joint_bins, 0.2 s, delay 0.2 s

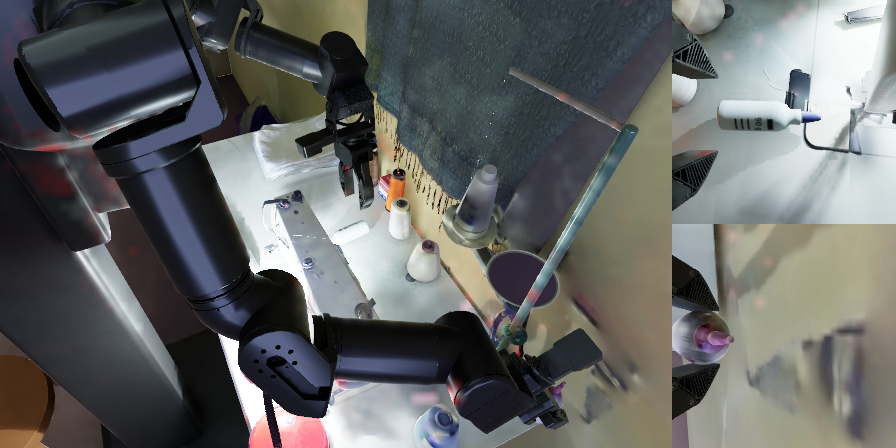R joints -13 -24 -13 -64 -4 37 23, 493 -509 86, 60 -5 -80, -7 -100 1, 47. L joints -42 24 -61 -69 -59 -45 -58, 393 55 107, 1 -22 -98, -9 97 -22, 65. Camera 25 -638 910, 27 60 -75, 91 -41 0

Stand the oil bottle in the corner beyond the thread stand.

119 128 131 146 130 118 128 6 128 126 126 132 125 128 132 164
